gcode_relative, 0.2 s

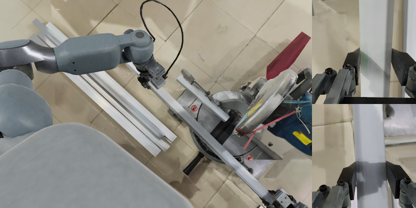R 255 -425 115, 5 40 -91, 99 -14 -1, 38. L 341 181 116, -3 -20 -98, -99 14 0, 38. Camera 118 -6 1197, 15 12 -98, 61 -80 0

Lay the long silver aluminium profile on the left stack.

T1 G91 G1 X-15.0 Y6.0 Z14.8 A0.1 B0.0 C0.2 S0.0
T2 G91 G1 X-22.2 Y6.6 Z14.9 A-0.1 B0.0 C0.4 S0.0
